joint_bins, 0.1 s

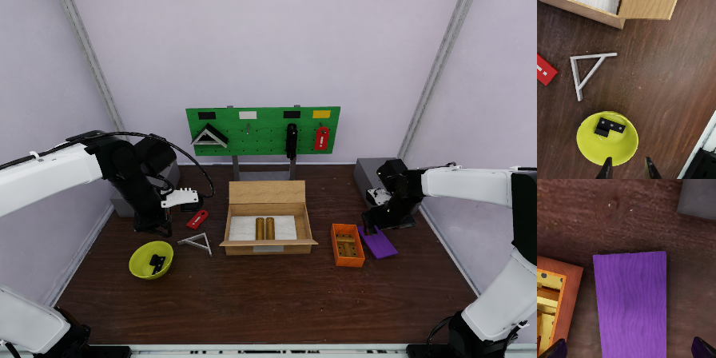R joints 12 94 60 -42 1 0, 325 -338 69, 23 2 -97, 21 -98 2, 92. L joints -31 83 77 -75 6 39, 228 243 188, 8 -16 -98, -95 -32 -2, 24. Camera -162 2 664, 77 0 -63, 0 -100 0

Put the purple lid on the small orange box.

126 129 128 129 127 125 248 128 128 128 128 128 128 65
